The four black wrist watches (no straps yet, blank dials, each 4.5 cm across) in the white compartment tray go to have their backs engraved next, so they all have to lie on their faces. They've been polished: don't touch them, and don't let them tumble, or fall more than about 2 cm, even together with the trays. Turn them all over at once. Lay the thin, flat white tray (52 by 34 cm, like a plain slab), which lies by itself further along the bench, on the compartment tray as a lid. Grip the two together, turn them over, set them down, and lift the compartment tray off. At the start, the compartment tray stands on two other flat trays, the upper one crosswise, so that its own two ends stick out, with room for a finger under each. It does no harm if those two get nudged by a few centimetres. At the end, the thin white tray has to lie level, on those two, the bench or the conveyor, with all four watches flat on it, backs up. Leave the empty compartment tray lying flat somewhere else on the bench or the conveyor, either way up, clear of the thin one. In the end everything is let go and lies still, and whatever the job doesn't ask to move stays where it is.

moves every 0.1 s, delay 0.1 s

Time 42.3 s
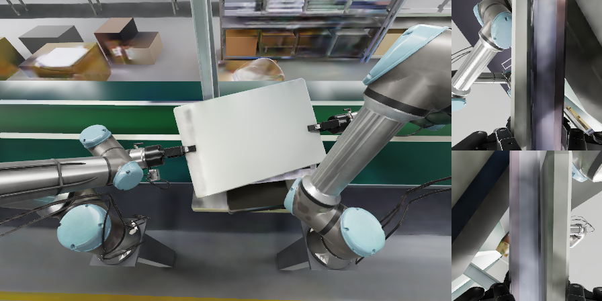C554 R574627372402500479512418444055 L472628350598500521488582556055

R500481502519500504490 L500480501518500504490
R500482502518500504490 L500481501518500504490
R499480503522500505490 L500480502522500505490
R499479504525500506490 L499479502525500505490
R498480505528500506490 L499479502528499506490
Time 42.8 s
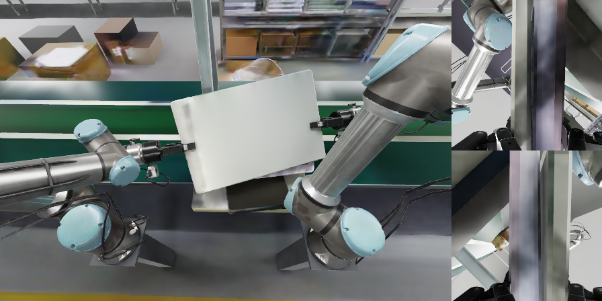C554 R574622372402500479515430430055 L472622350598500521485570570055

R498480506530499507490 L499479502530499507490
R498482506531499507490 L499481502531499507490
R498484507531499507490 L499483503531499507490
R498487508531499507490 L499486503531499507490
R497490508531499508490 L499488503531499507490
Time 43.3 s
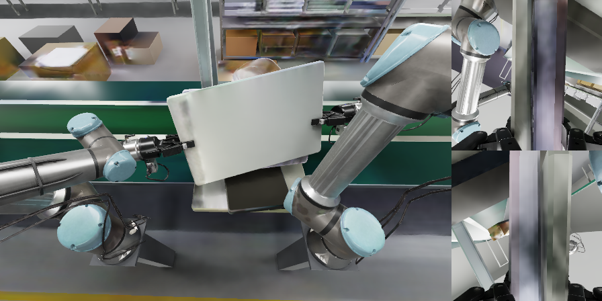C554 R574616374402500478520456412055 L471617351598500522480544588055

R497492509531498508490 L499491502532498508490
R497494509532498508490 L499493502532498508490
R497497509532498508490 L499495502532498508490
R497499509531498508490 L499497502532498508490
R497501509531498508490 L498499502532498508490
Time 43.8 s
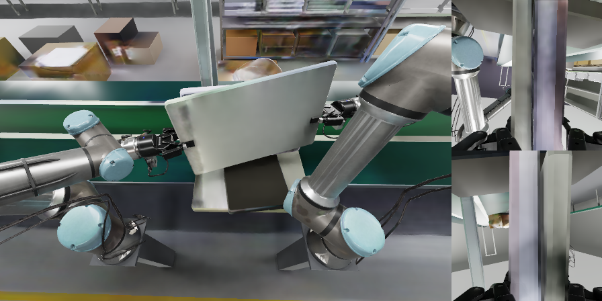C554 R573613376403500476523489403055 L471614352597500524477512597055

R497502509531498509490 L498501502531498508490
R497504508531498509490 L498503502531498508490
R497506508531498509490 L499505502531498509490
R497508508531499509490 L499508502531498509490
R498511507531499509490 L499510501531498509490
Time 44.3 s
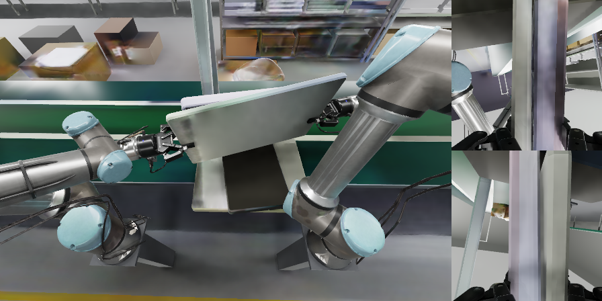C554 R572614379403500475525523406055 L471615352597500525475478594055

R498514507531499509490 L499513501532499509490
R498516506531499509490 L499515501532499509490
R498519505531499509490 L500518501532499509490
R499522505531499509490 L500521500531499509490
R499518503524499507490 L500517500524499507490
